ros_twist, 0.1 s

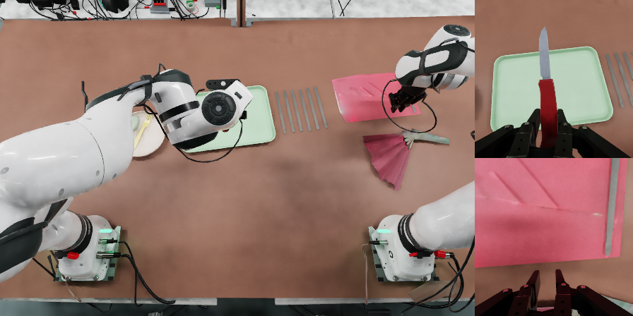R 474 -600 66, -12 -2 -99, 10 -100 1, 25. L 361 57 213, 46 0 -89, 1 -100 0, 27. Camera -97 12 1028, 36 1 -93, 0 -100 -1

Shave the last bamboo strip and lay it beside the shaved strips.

right_twist: {linear: {x: 0.012, y: -0.105, z: -0.018}, angular: {x: 0.03, y: -0.11, z: -0.04}}
right_gripper: {position: 0.025}
left_twist: {linear: {x: 0.000, y: 0.000, z: 0.000}, angular: {x: 0.00, y: 0.00, z: 0.00}}
left_gripper: {position: 0.000}
